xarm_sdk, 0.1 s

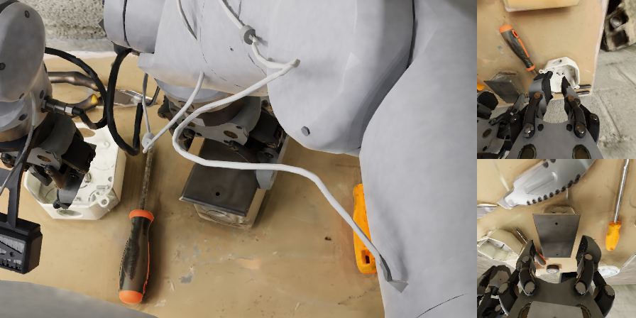R 430 9 50, 0 0 -100, -23 -97 0, 83. L 391 164 72, 0 0 -100, 21 98 0, 15. Camera -4 -180 979, 41 18 -89, 11 -98 -14
right.set_servo_cartesian([429.7, 9.4, 49.7, -179.8, 0.3, -13.4])
right.set_gripper_position(583)
left.set_servo_cartesian([391.2, 164.1, 72.0, 179.8, 0.2, 167.7])
left.set_gripper_position(107)

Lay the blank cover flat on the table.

right.set_servo_cartesian([429.8, 9.3, 49.6, -179.8, 0.3, -13.3])
right.set_gripper_position(591)
left.set_servo_cartesian([390.1, 165.9, 72.9, 179.8, 0.1, 168.0])
left.set_gripper_position(110)
